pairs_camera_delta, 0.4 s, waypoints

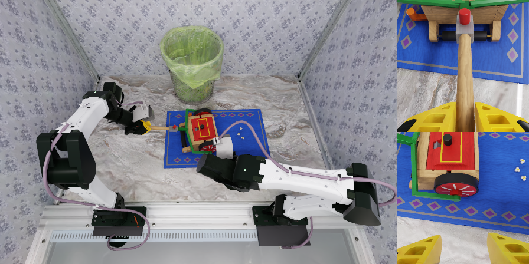R 77 93 735, -10 -20 97, 99 -14 8, 39. L -206 -20 833, 63 31 72, 15 85 -50, 14. Camera 853, -1 -50 -87

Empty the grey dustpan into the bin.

R: position x=+0 y=+0 z=+0 grip=+1 | L: position x=+35 y=-19 z=+1 rotation rx=+0.6 ry=+0.2 rz=+3.0 grip=-14
